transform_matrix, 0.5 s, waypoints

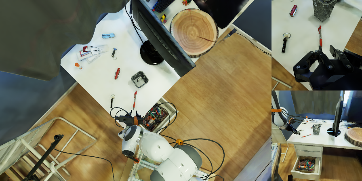R 288 374 75, 65 15 -74, 25 -97 2, 33. Camera 298 366 1474, 10 4 -99, 35 -94 0
matrix: 0.716 0.248 0.653 0.288 0.195 -0.969 0.154 0.374 0.671 0.017 -0.741 0.075; gripper: 0.033

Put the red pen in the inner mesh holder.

matrix: 0.726 0.228 0.649 0.333 0.170 -0.974 0.152 0.390 0.667 0.001 -0.745 0.018
